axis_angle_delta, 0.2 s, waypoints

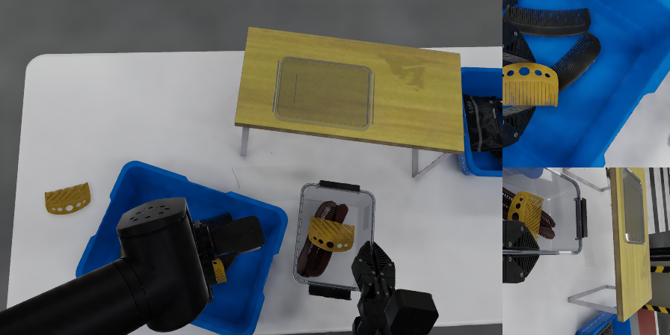R 406 -19 128, 81 -8 -57, -13 -99 -5, 4. L 379 270 30, -1 0 -100, -96 -28 1, 55. Camera 294 210 869, 33 -4 -94, 0 -100 4

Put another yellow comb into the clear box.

right position: 0.1 0.0 0.1; rotation: 0.19 -0.81 -0.56 0.2; gripper: 0.0
left position: 0.0 -1.0 7.0; rotation: -0.46 -0.89 0.04 0.7; gripper: 4.2
